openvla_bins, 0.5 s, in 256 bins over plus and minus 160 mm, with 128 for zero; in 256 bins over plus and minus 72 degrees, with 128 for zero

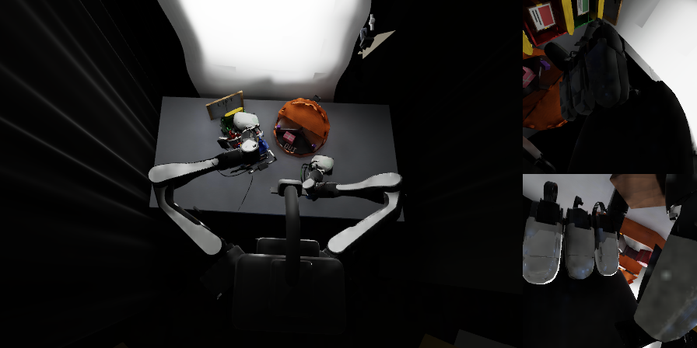R 258 8 1230, -16 22 96, -52 81 -27, 34, tips 31 105 75, 33 45 81, 25 75 10, 40 75 -2, 55 74 -17. L -60 -146 1081, 37 23 90, -14 -94 30, 42, tips 33 -108 71, 35 -40 73, 16 -73 11, 30 -72 -4, 44 -72 -18. Camera 1192, 2 -31 -95

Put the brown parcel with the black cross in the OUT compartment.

104 67 113 128 128 128 45 128 128 128 128 128 128 128 128 128 128 128 128 128 128 128 128 128 128 128 128 128 128 128 128 128 128 128 128 128 128 128 128 128 128 128 128 128
